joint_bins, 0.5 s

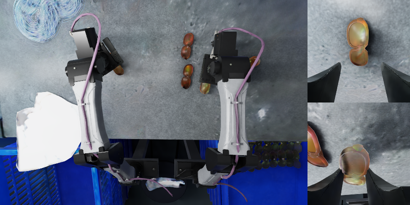R joints -2 135 120 -76 1 9, 420 -158 53, -2 -1 -100, -18 -98 1, 34. L joints 8 137 127 -66 -5 -23, 485 222 66, 22 11 -97, 52 -85 2, 66. Camera 449 5 761, -17 7 -98, -1 -100 -7

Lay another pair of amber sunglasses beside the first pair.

128 128 128 128 128 128 0 128 129 129 127 128 128 193
